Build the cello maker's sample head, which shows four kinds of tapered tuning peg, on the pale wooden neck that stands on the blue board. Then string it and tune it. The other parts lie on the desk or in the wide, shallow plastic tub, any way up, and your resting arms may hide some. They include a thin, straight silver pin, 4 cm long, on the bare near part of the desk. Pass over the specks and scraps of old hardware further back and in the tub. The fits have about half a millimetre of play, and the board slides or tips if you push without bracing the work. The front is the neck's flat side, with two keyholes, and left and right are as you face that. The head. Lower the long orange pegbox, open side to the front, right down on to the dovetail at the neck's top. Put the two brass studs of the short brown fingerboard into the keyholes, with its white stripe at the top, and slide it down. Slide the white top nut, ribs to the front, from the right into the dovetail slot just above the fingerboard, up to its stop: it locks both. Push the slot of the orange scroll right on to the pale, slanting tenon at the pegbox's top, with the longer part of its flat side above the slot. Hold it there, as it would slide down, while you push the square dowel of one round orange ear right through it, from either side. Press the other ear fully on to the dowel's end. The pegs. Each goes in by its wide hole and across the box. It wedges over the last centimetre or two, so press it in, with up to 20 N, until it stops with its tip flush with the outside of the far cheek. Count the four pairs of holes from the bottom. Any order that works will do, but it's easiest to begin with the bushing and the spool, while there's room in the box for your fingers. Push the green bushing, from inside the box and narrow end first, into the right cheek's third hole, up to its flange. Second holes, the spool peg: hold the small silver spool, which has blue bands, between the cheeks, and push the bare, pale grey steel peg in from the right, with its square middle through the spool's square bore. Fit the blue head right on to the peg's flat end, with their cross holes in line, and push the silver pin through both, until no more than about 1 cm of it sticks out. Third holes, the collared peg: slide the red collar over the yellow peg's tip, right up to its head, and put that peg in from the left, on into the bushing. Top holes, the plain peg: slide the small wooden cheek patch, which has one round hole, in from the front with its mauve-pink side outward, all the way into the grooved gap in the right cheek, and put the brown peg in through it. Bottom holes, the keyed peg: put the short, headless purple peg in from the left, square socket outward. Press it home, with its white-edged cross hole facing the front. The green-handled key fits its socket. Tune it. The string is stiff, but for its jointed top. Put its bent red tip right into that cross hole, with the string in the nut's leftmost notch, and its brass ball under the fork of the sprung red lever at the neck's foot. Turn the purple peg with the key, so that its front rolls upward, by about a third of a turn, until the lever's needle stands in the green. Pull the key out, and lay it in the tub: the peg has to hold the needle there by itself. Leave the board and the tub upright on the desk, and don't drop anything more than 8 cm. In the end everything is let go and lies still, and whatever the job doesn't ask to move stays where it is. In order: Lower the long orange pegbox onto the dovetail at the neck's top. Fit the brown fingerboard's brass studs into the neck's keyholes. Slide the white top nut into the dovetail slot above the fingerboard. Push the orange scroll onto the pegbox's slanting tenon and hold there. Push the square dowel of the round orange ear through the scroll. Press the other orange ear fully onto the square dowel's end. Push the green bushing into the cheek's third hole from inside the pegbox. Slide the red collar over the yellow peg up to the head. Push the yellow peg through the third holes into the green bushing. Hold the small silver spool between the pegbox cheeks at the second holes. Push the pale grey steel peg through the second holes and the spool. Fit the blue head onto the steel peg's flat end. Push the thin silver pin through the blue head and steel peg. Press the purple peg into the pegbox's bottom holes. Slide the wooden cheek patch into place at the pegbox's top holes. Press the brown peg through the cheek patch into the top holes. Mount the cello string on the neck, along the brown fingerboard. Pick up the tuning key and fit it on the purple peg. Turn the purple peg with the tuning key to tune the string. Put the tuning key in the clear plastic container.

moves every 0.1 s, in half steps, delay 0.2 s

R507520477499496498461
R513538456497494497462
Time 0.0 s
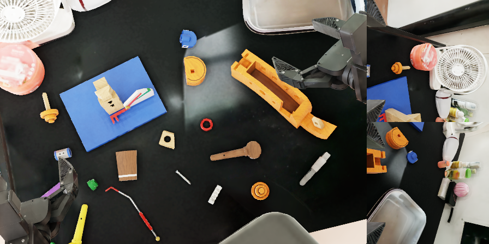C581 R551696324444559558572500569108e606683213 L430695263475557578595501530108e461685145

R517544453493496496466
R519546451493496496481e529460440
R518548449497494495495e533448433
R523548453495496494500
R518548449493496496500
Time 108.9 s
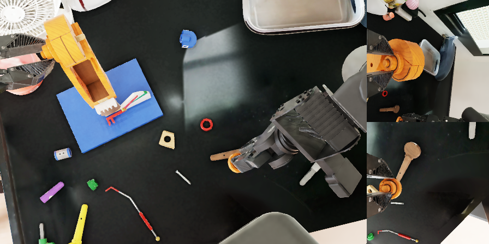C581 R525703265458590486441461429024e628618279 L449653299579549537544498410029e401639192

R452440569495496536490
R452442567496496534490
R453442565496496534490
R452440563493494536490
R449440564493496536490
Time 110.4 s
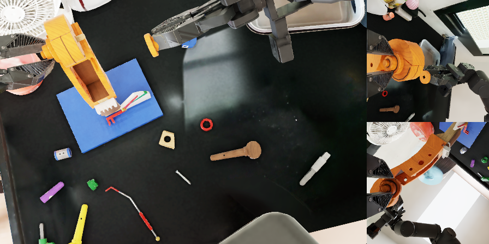C581 R488658308408514463514423438024e612620292 L449653299579549537544498410029e401639192

R449470524495496522490
R469484512496498511490e469520512
R488496505e491514501
hold
hold
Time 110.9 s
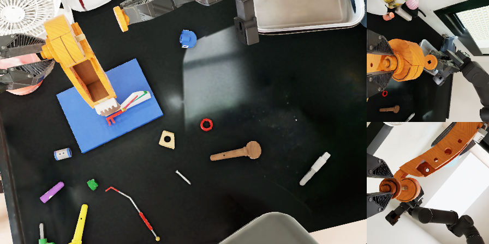C581 R478650314409496459529424442024e601624298 L449653299579549537544498410029e401639192

hold
hold
R492500498489500495490
R483500493476500489490
R476498489472500487490
R477498487472500487490
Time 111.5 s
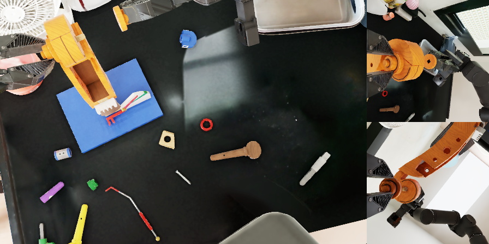C581 R477651314408496460526420446024e600624298 L449653299579549537544498410029e401639192

R479500487473498485490
R476500489473498485490
R476498490472500487490
R480500490476500489490
R486502491483500493490
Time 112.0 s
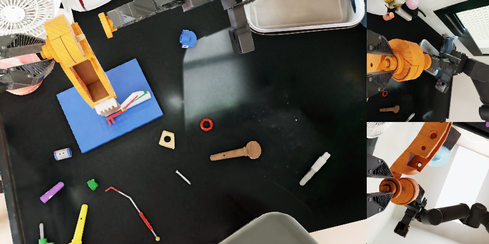C581 R471651311408498461515406469024e595624300 L449653299579549537544498410029e401639192

R487500494490500497490
R489500495494498498490
R488500492495498496490
R488500492
R488498492496500499490
